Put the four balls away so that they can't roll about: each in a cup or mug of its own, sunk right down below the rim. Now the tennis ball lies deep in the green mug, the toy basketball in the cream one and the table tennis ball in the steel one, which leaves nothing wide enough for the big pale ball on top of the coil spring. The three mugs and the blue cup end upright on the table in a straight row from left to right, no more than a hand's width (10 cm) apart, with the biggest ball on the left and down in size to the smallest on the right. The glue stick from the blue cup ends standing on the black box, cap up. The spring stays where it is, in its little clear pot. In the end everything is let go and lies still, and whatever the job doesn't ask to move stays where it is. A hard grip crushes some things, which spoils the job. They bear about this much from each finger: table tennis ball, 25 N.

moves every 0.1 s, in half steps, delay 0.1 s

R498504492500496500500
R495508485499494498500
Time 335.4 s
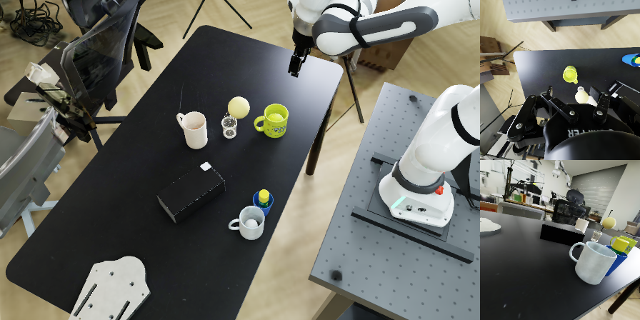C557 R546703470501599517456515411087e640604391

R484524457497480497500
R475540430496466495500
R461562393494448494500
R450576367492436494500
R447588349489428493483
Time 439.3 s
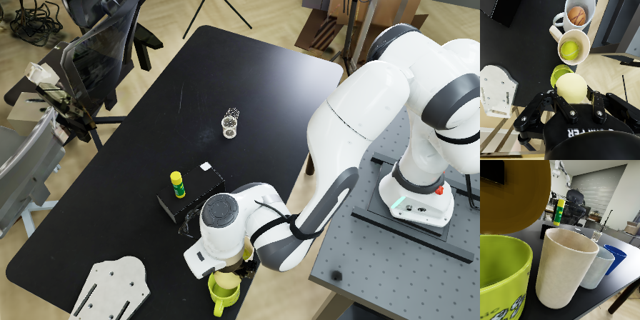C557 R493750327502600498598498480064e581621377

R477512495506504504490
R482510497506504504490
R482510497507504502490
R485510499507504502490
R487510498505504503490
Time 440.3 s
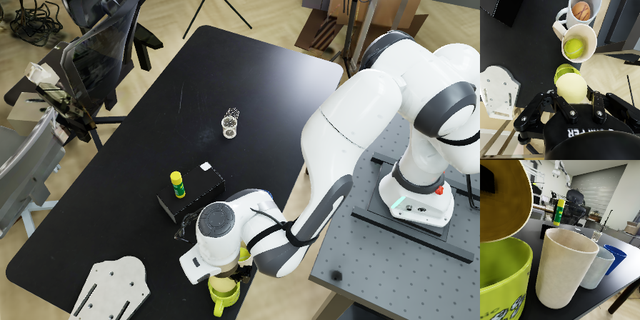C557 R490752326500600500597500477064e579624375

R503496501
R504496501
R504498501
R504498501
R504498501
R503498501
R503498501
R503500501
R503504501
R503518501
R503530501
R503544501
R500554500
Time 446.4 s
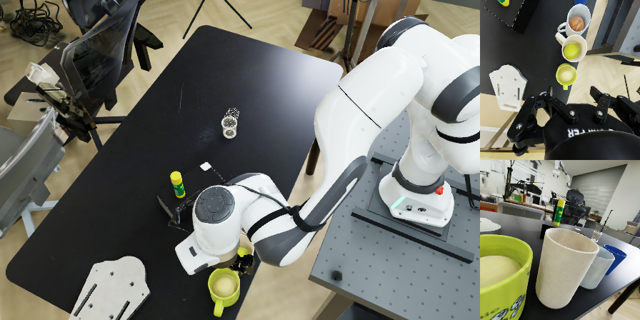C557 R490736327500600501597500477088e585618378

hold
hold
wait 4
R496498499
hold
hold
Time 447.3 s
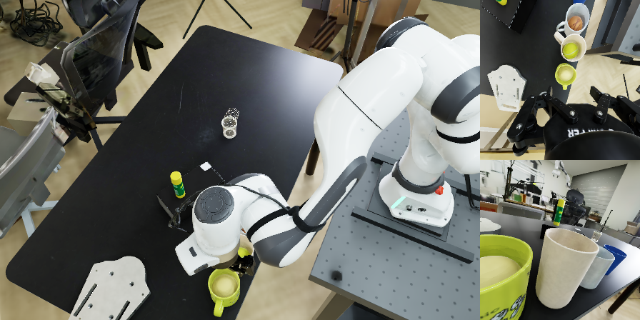C557 R490736327500600501597500477088e584618378

hold
hold
hold
hold
hold
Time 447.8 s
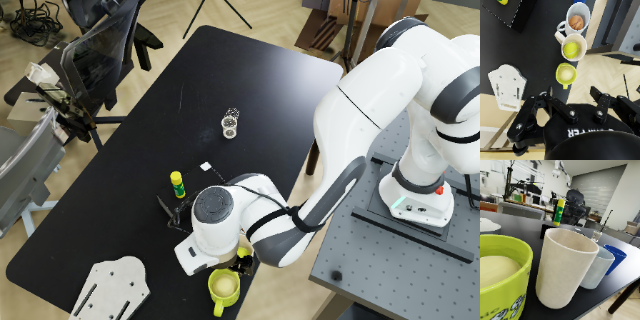C557 R490736326500600500597500477088e584618378

hold
hold
hold
hold
hold
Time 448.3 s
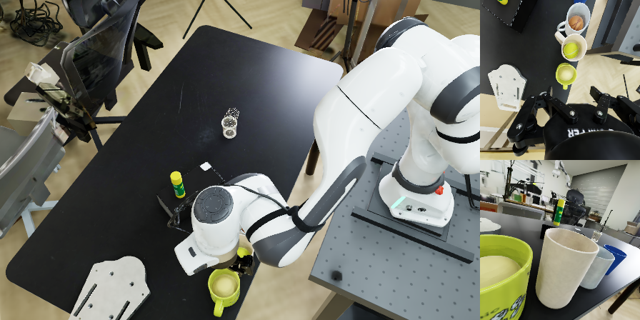C557 R490736327500600501597500477088e584618378

hold
hold
hold
hold
hold
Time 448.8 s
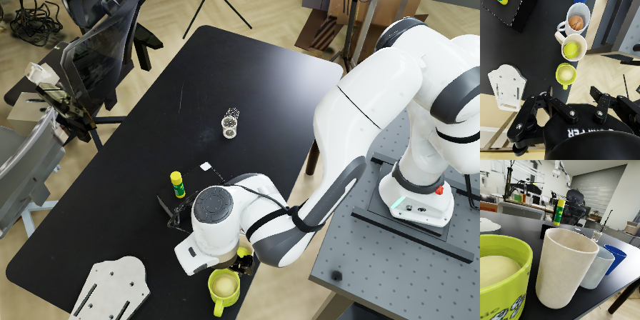C557 R490736327500600501597500477088e584618378

done
